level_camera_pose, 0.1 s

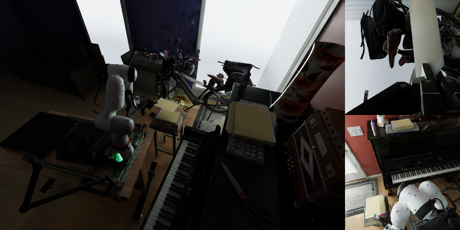R -164 978 1173, 90 17 40, -16 99 -5, 4. Camera 1102, 0 70 71, 100 0 0
R459744543590517540484599495004

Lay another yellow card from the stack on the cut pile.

R460744541590519539482598492000
